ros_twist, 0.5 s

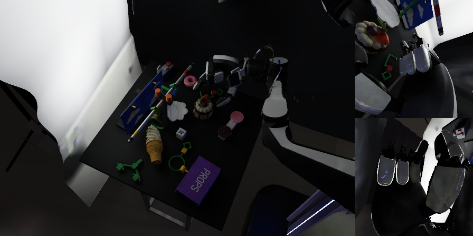R 495 -414 233, 16 46 -87, -95 30 -1, 18, tips 36 93 69, 38 50 74, 22 74 7, 37 72 -7, 50 71 -23. L 408 -133 65, 25 64 -72, 96 -27 10, 76, tips 21 -122 80, 20 -20 83, 19 -76 9, 34 -74 0, 49 -77 -18. Camera 273 443 832, 21 -50 -84, -92 -40 0

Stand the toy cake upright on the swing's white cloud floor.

right_twist: {linear: {x: 0.000, y: 0.000, z: 0.000}, angular: {x: 0.00, y: 0.00, z: 0.00}}
right_gripper: {position: 0.021}
right_thumb: {thumb_x: 0.000, thumb_y: 0.000, thumb_z: 0.000}
right_index: {index_x: 0.000, index_y: 0.000, index_z: 0.000}
right_middle: {middle_x: 0.000, middle_y: 0.000, middle_z: 0.000}
right_ring: {ring_x: 0.000, ring_y: 0.000, ring_z: 0.000}
right_little: {little_x: 0.000, little_y: 0.000, little_z: 0.000}
left_twist: {linear: {x: 0.007, y: 0.011, z: 0.000}, angular: {x: 0.57, y: 0.02, z: -0.04}}
left_gripper: {position: 0.081}
left_thumb: {thumb_x: 0.000, thumb_y: 0.000, thumb_z: 0.000}
left_index: {index_x: 0.000, index_y: 0.000, index_z: 0.000}
left_middle: {middle_x: 0.000, middle_y: 0.000, middle_z: 0.000}
left_ring: {ring_x: 0.000, ring_y: 0.000, ring_z: 0.000}
left_little: {little_x: 0.000, little_y: 0.000, little_z: 0.000}
